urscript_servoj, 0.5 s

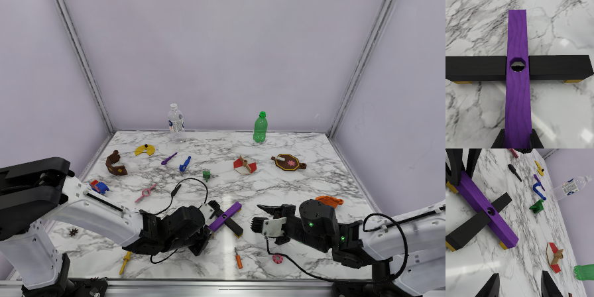R joints 62 74 13 38 13 -49, 190 -119 102, 62 69 -37, 64 -16 75, 33. L joints -72 100 39 14 -18 -19, 176 40 27, 50 -52 -69, -71 -70 1, 22. Camera -174 1 659, 77 -1 -64, 0 -100 1
servoj([1.0861, 1.2891, 0.2236, 0.6646, 0.2204, -0.8492]) # right
rq_move(166) # right
servoj([-1.2501, 1.7445, 0.6752, 0.2515, -0.3075, -0.3393]) # left
rq_move(196) # left

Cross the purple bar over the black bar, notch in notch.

rq_move(165) # right
servoj([-1.2548, 1.7651, 0.6728, 0.2580, -0.3020, -0.3377]) # left
rq_move(226) # left
